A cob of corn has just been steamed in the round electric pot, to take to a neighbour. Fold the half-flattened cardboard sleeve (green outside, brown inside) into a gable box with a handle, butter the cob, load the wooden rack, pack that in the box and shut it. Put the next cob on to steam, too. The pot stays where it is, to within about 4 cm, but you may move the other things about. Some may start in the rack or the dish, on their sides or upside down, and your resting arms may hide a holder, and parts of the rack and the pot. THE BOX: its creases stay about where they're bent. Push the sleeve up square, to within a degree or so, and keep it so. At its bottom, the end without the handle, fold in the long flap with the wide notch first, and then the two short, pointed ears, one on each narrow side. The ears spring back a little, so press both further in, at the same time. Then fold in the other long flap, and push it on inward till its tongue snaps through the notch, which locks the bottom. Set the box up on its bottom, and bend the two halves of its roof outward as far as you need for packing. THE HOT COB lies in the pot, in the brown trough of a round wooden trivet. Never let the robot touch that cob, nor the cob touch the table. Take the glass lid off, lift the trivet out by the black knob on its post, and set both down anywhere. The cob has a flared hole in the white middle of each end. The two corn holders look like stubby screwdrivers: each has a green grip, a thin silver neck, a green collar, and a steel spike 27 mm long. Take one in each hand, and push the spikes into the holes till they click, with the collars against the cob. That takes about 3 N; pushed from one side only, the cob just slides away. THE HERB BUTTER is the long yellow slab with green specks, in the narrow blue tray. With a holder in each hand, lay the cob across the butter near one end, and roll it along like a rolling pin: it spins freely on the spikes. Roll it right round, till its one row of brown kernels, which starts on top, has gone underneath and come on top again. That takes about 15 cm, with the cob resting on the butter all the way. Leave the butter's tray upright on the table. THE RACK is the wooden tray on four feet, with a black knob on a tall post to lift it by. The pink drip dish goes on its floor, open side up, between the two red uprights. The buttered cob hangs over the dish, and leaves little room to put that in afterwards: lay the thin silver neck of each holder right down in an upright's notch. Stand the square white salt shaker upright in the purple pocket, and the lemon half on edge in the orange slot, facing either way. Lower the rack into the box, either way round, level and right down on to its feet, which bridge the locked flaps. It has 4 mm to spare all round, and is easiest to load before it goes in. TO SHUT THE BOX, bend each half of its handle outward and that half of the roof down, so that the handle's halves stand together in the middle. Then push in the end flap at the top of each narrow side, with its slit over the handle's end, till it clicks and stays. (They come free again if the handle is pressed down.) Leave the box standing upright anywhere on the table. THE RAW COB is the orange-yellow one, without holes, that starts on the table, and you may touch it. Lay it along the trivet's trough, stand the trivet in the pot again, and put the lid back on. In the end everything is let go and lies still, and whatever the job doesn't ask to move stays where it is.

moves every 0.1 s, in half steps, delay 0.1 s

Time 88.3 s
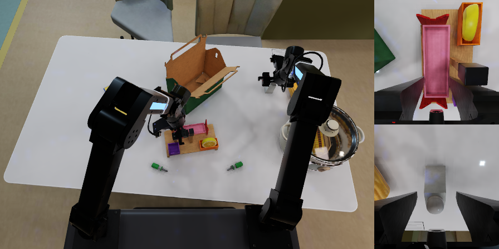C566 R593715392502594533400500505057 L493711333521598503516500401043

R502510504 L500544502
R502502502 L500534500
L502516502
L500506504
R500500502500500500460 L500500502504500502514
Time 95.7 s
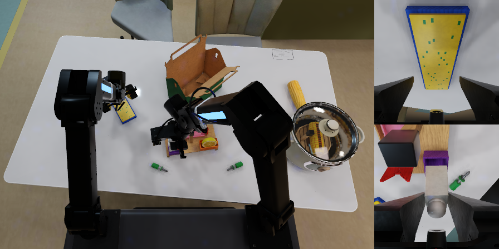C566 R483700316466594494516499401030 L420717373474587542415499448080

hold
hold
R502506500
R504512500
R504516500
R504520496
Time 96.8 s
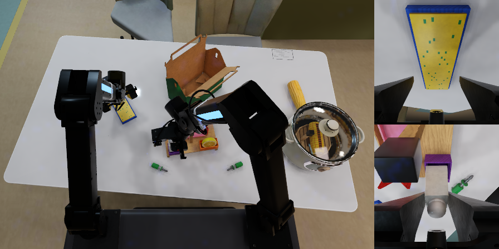C566 R483704317466594495516500401030 L420717373474587542415500448080

R502522496
R500500500
R500500500
R502504498
R502504496
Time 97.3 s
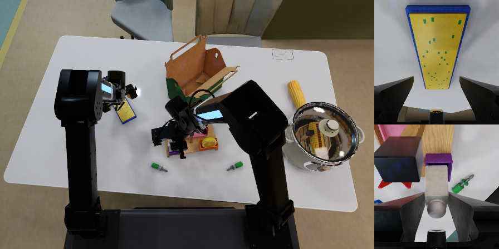C566 R483704317465594494515500401030 L420717373474587542415500448080

R502504496
R504504496
R506502494
R508500492
R508498490
R506500494
R504502496
R504506496
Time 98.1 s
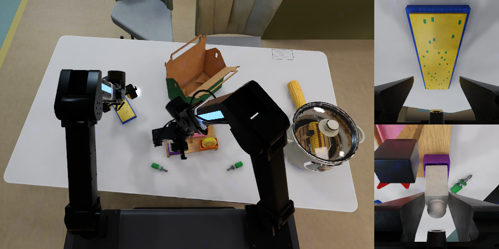C566 R483703317465594494516500401030 L420717373474587542415500448080

R504508496
R504510496
R504512496
R504514496
R504514496
R504518496
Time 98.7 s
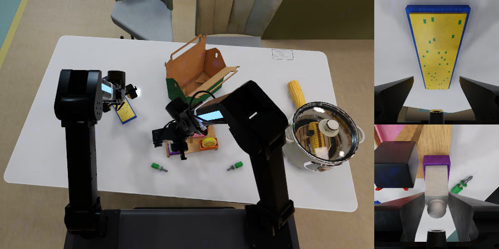C566 R483705317465594494516500401030 L420717373474587542415500448080

R504520496
R506522496
R506520498
R504520498
R504520496
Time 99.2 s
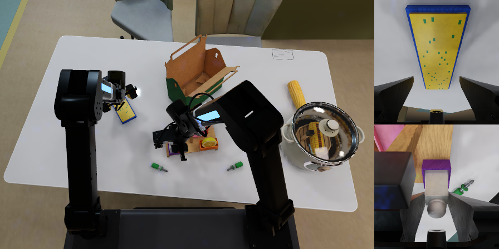C566 R483708317465594494516500401030 L420717373474587542415500448080

R504514496
R504508496
R504506496
R504506496
R504504498
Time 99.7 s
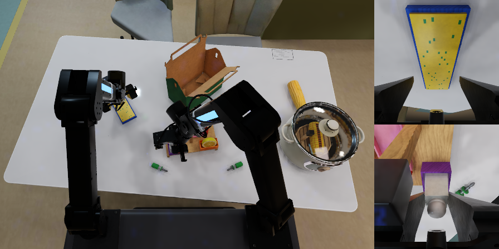C566 R483710316465594494516500401030 L420717373474587542415500448080

R504504498
R504504498
R504504498
R504504498
R504504498
R502502498
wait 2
R502502498500502498514
R502502498500502498514
R500500498500500498512
hold
R506472500
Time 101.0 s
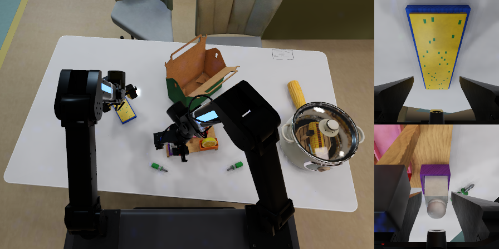C566 R484710316466594494515500401043 L420717373474587542415500448080

R510446500
R526414507498506496500
R542400508496512494500
R564402511493518488500
R576410512491524486500
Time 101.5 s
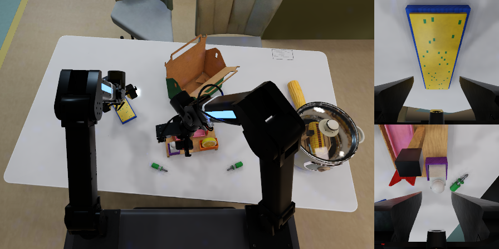C566 R491691318468595496510499400043 L420717373474587542415500448080

R596430509485532483500
R606442509481538481500
R614458509481544483500
R618468510481546485500
R620478508482550489500
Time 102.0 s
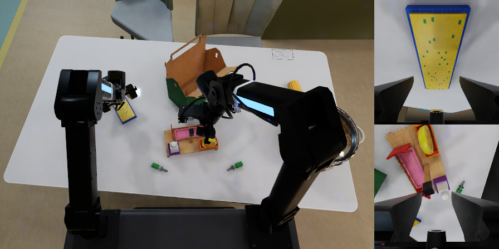C566 R515679322477597492478487403043 L420717373474587542415500448080

R620486506484550491500
R618490506486552493509
R618494504488554495509
R618492502492556496510
R616490502494556496506
